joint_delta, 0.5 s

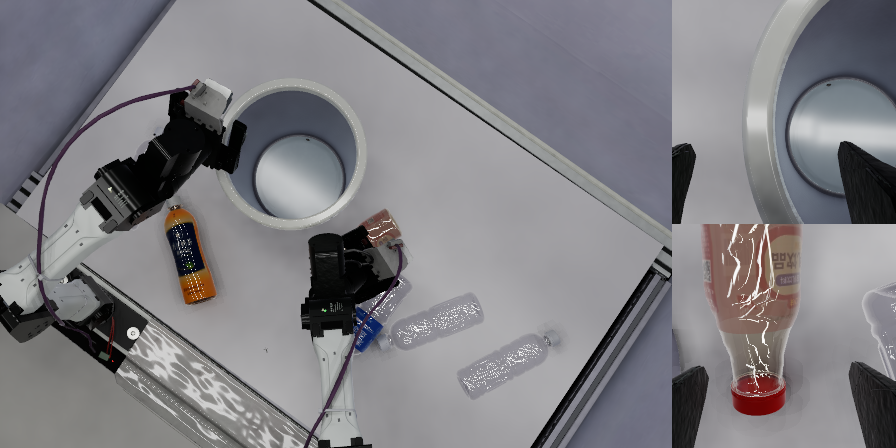R joints 41 107 81 -32 31 57, 384 -59 97, 68 -11 -73, -35 -92 -18, 73. L joints -15 87 95 -43 -16 -12, 412 248 308, 83 8 -56, 11 -99 3, 73. Camera 288 -70 1492, 8 6 -99, 59 -81 0

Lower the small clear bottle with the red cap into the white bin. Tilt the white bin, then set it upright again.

R506515520499528505499 L494515530496478511499
